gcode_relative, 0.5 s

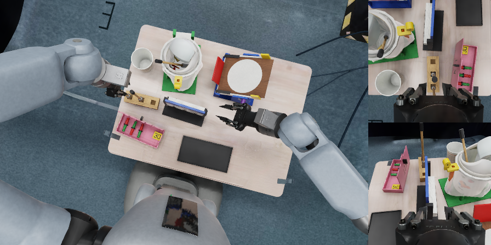R 384 -67 221, 7 67 -74, 100 -9 1, 34. L 371 262 278, 1 -14 -99, -100 0 -1, 31. Camera 273 36 1138, 4 1 -100, 26 -97 0

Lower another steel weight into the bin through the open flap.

T1 G91 G1 X0.0 Y0.0 Z0.0 A0.0 B0.0 C0.0 S34.2
T2 G91 G1 X-1.3 Y-5.7 Z-15.0 A0.0 B0.1 C0.0 S31.7
